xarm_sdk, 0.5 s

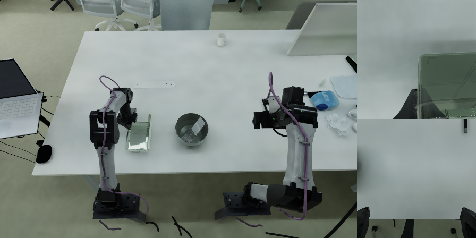R 272 -356 306, 44 1 -90, 0 -100 -1, 90. L 390 287 53, -24 1 -97, -6 -100 0, 2. Camera -136 24 1013, 52 -1 -86, -2 -100 0
right.set_servo_cartesian([272.3, -356.3, 305.8, -179.3, -26.0, -0.4])
right.set_gripper_position(850)
left.set_servo_cartesian([389.6, 286.7, 52.9, 179.7, 13.9, -3.5])
left.set_gripper_position(17)

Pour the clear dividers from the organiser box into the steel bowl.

left.set_servo_cartesian([357.4, 293.1, 34.4, 179.5, 24.1, -5.2])
left.set_gripper_position(0)
